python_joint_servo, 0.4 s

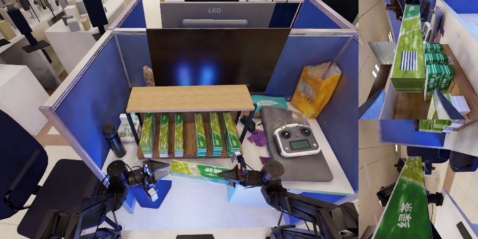R joints 8 73 14 59 -74 83, 205 -97 190, 10 100 -1, 8 -2 -100, 33. L joints -8 71 17 52 63 97, 243 101 189, 26 -96 -1, 2 1 -100, 62. Camera -84 36 849, 66 1 -75, -1 -100 -3
right.servo_j([0.145, 1.271, 0.247, 1.029, -1.298, 1.455])
right.gripper.move(0.033)
left.servo_j([-0.144, 1.239, 0.292, 0.901, 1.106, 1.691])
left.gripper.move(0.062)

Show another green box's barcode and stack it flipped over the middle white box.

right.servo_j([0.143, 1.279, 0.244, 1.014, -1.307, 1.454])
right.gripper.move(0.022)
left.servo_j([-0.143, 1.237, 0.292, 0.897, 1.112, 1.694])
left.gripper.move(0.063)
